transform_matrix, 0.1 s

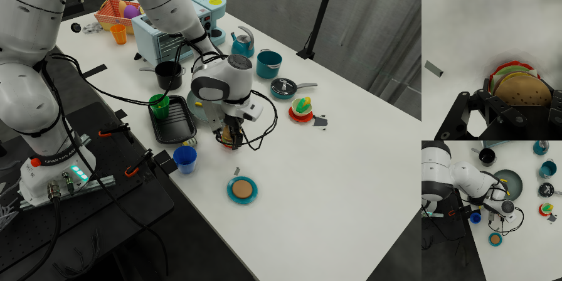R 496 -208 11, 0 0 -100, 39 92 0, 78. Camera 44 -638 791, 39 48 -78, 78 -63 0
matrix: -0.920 0.392 -0.005 0.496 0.392 0.920 0.001 -0.208 0.005 -0.001 -1.000 0.011; gripper: 0.078

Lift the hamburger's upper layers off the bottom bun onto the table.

matrix: -0.914 0.405 -0.006 0.504 0.405 0.914 0.001 -0.212 0.006 -0.001 -1.000 0.004; gripper: 0.038
